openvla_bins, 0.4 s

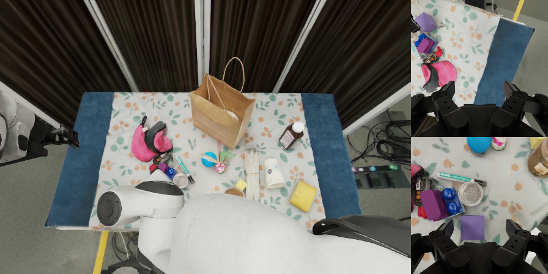R -128 199 766, 22 16 96, 72 64 -27, 85. L -405 33 616, 2 38 92, -97 24 -8, 80. Camera 882, -2 -39 -92

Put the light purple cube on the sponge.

124 129 131 128 127 125 255 128 128 128 128 128 128 240
